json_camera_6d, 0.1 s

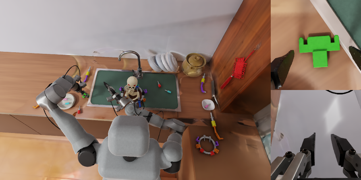R -239 -50 1251, -68 -70 21, 4 -32 -95, 28. L -447 43 1416, 14 37 92, 81 49 -31, 83. Camera 1227, 0 -55 -84
{"right": {"position": [-0.239, -0.050, 1.251], "rotation": [-0.733, 0.634, -0.246, 0.041, -0.319, -0.947], "gripper": 0.028}, "left": {"position": [-0.447, 0.043, 1.416], "rotation": [0.563, -0.793, 0.233, 0.815, 0.487, -0.315], "gripper": 0.083}}

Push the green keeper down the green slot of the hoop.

{"right": {"position": [-0.239, -0.050, 1.251], "rotation": [-0.733, 0.634, -0.246, 0.041, -0.320, -0.946], "gripper": 0.028}, "left": {"position": [-0.448, 0.044, 1.423], "rotation": [0.561, -0.795, 0.231, 0.816, 0.485, -0.313], "gripper": 0.081}}
